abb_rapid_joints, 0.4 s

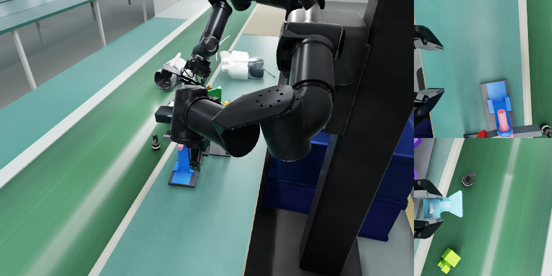R joints 86 -151 -48 -100 -132 5 -39, 480 -83 134, 44 14 -89, 29 -96 0, 31. L joints 0 80 -17 -124 144 56 66, 259 301 202, 3 -8 -100, -8 -99 8, 64. Camera 52 989 788, 21 -79 -57, -97 -26 0
T_ROB_R: MoveAbsJ [85.8,-151.1,-48.1,-100.2,-131.7,4.8,-39.4], vmax, fine, tool0;
T_ROB_R: g_MoveTo 30.8;
T_ROB_L: MoveAbsJ [-0.1,80.0,-17.4,-124.0,143.7,55.7,65.7], vmax, fine, tool0;
T_ROB_L: g_MoveTo 63.6;

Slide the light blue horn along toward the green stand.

T_ROB_R: MoveAbsJ [72.2,-142.0,-48.5,-122.0,-125.1,11.5,-38.8], vmax, fine, tool0;
T_ROB_R: g_MoveTo 19.6;
